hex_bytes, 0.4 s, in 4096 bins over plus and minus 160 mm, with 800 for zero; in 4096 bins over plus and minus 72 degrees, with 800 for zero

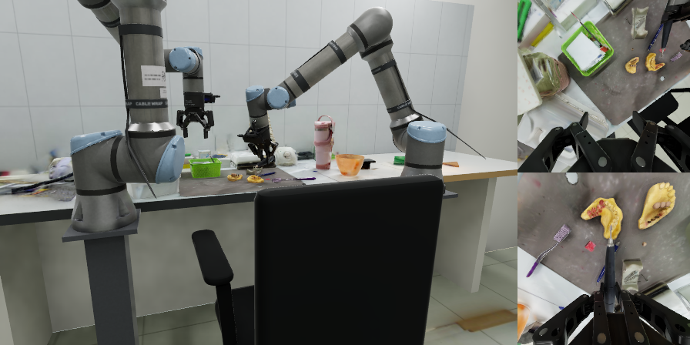R 29 252 1370, 15 94 31, -91 0 42, 25. L -240 135 1214, 0 100 0, 93 0 -37, 87. Camera 316, 0 22 98, 100 0 0

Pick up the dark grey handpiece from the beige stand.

80599289C8098057F8FFE8047FF803800800800000
